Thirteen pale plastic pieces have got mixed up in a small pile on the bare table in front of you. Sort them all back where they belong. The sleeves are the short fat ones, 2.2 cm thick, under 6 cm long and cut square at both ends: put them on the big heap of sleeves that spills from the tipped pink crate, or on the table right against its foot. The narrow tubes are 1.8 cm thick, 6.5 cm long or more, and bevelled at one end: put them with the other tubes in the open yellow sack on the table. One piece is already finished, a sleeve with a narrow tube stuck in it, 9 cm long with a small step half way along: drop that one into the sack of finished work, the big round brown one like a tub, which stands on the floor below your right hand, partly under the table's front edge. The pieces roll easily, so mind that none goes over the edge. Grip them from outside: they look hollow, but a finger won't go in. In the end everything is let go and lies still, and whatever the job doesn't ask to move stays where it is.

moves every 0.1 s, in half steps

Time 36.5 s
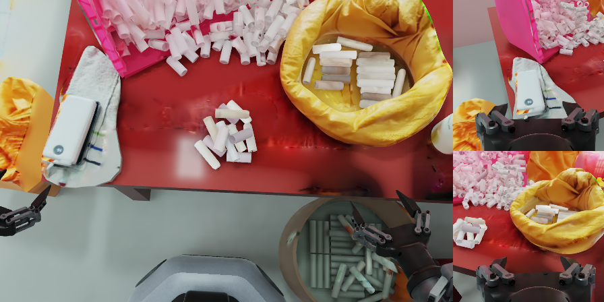C576 R565694276482556581597500522090e558653130 L404693284525557578595503468090e395646135

R485504522497486495493
R470508545491474490493
R464508556491468488487
R462510555491468488491e639486587
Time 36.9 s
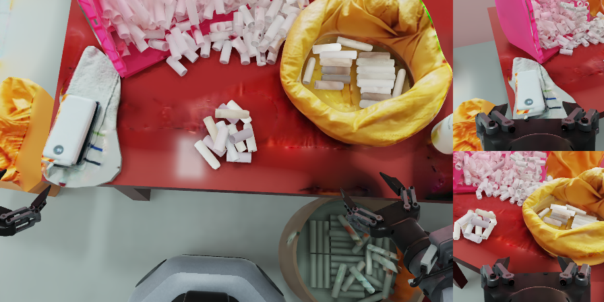C576 R559695284472562573592495540079e576655141 L404693284525557578595503468090e395646135

R462512555490468486487e639470598
R461514551490466486491
R461512553490468486487
R461512553488468486491e606446630
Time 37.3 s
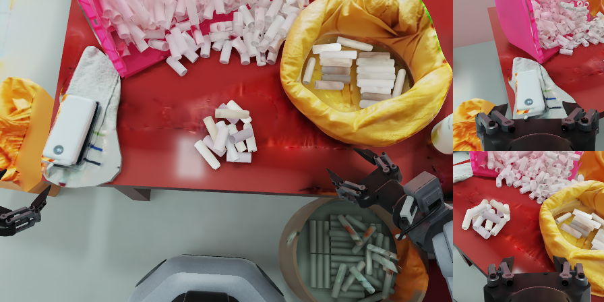C576 R550698295462571560579491561064e600648164 L404693284525557578595503468090e395646135

R459512549489468488487e600424638
R465516550490468486491
R462516548490468486487
R461514549490468486491e528464637
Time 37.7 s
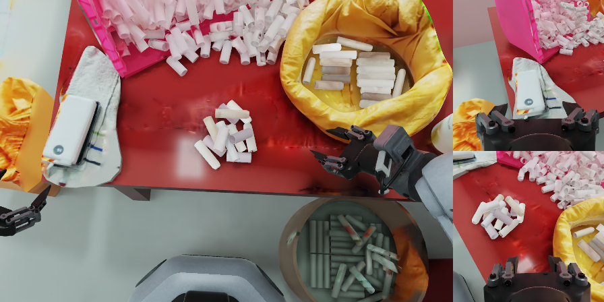C576 R541700305457578544561489578049e614638192 L404693284525557578595503468090e395646135

R459512549490470486488e517460638
R458514547488468484492
R456514548490466484490e488482635
R452514549490466484493
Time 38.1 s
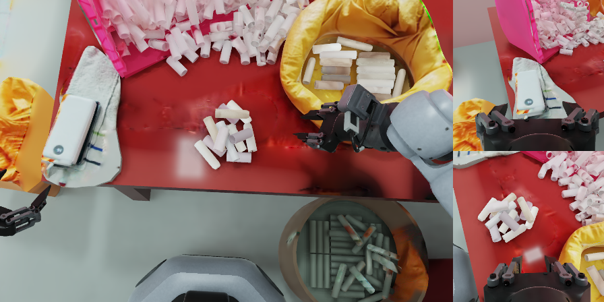C576 R532703313456586527540491591037e614633218 L404693284525557578595503468090e395646135

R451514545490468486500
R450514541491470488500
R471508526494484493500
R476506520496486493500
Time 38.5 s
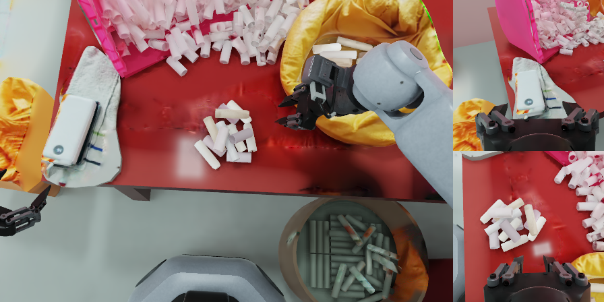C576 R523706319459590515522494597034e607635237 L404693284525557578595503468090e395646135

R474510519494482491500
R462506520494480493500
R483506514497490495500
R486506512497492497500
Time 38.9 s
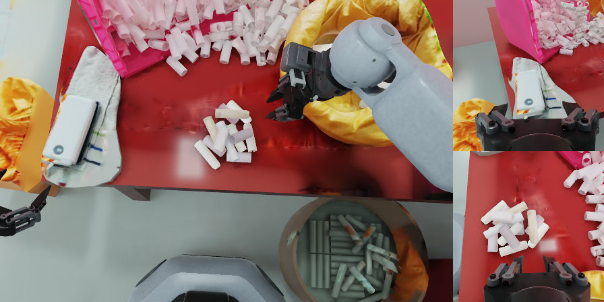C576 R518707322462592507511497599034e601634247 L404693284525557578595503468090e395646135

R485506508497490495500e484476535
R482504509497490497500e484472535
R490504509499494496500
R491504506499496496500
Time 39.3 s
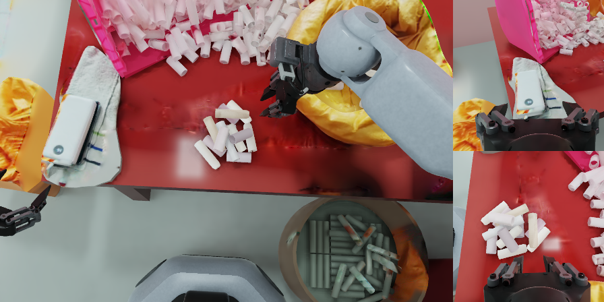C576 R514708324464593503505498600034e598630253 L404693284525557578595503468090e395646135

R491502504497494497500
R489502505497494497500e487478524
R491504506500494498500e489474523
R495502505
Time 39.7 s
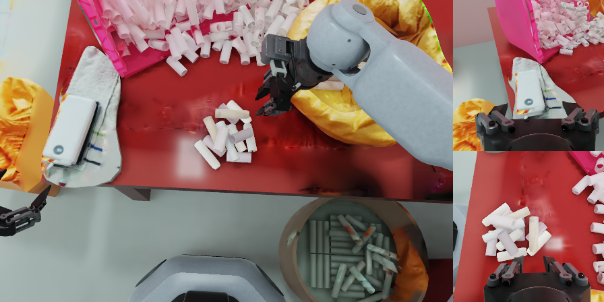C576 R513709324465594501501499600034e596627256 L404693284525557578595503468090e395646135

hold
hold
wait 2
R480514501500502498500
R461528501500504498500
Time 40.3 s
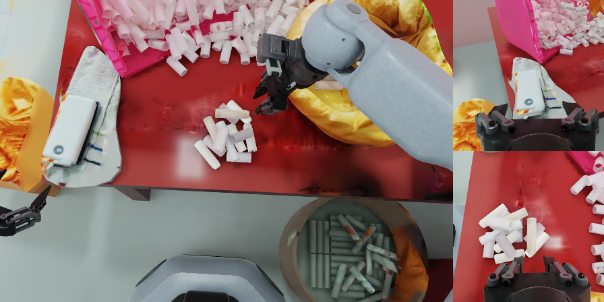C576 R510710325466594502502499600034e594628258 L404693284525557578595503468090e395646135

R458546496
R470556497498502500500
R487552497
R498542499
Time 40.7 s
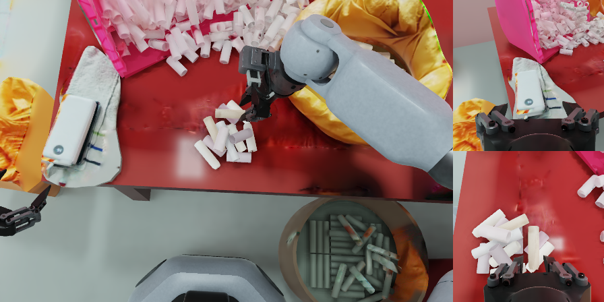C576 R504720325466594501503500600034e590633260 L404693284525557578595503468090e395646135

R502522501500500500466e499496502
R501510498500500500466e501488504
R502500501500500498479
R502500500500500500485
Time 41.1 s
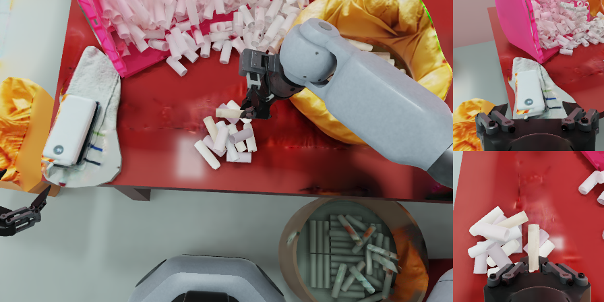C576 R505722325466594501503500600016e590631260 L404693284525557578595503468090e395646135

R506468501500500500485
R511438501500500500485
R534422520502492500490
R559426529502486500490
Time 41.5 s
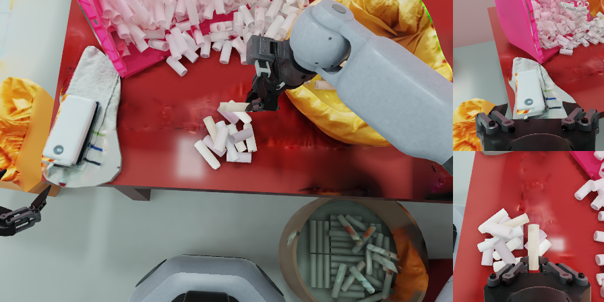C576 R509710326465594499498500600016e592626260 L404693284525557578595503468090e395646135

R581436538501482498490
R583440537501478496490e506436509
R552466526501488496490e502456508
R521490511
